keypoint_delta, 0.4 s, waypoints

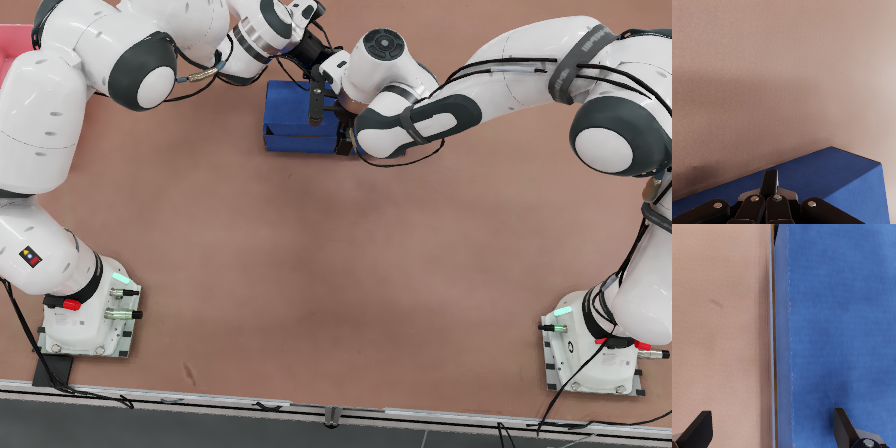R 22 1066 684, -21 97 14, 3 -13 99, 89. L 33 1104 862, 67 74 -5, 75 -67 1, 0. Camera 1166, 1 92 39, 100 -2 0

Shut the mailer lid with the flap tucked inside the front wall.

R506492493501501492500502501 L501501500496503500503497500
